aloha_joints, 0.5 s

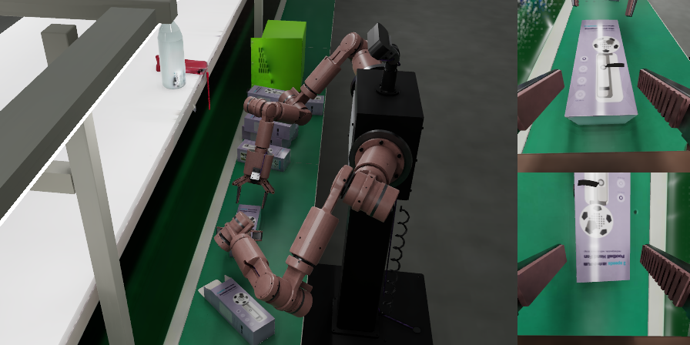R joints -48 101 63 -84 27 96 -37, 354 16 92, 15 37 -92, 99 -1 15, 80. L joints -108 -52 139 -108 -81 37 50, 360 140 80, -1 -82 -57, -100 2 0, 80. Camera 114 1551 1291, 11 -82 -56, -99 -14 0
[-1.877, -0.914, 2.433, -1.881, -1.418, 0.650, 0.877, 0.98, -0.830, 1.756, 1.102, -1.470, 0.464, 1.677, -0.651, 0.98]

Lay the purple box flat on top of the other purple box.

[-1.881, -0.890, 2.425, -1.904, -1.427, 0.656, 0.865, 1.00, -0.824, 1.779, 1.093, -1.433, 0.448, 1.645, -0.657, 1.00]
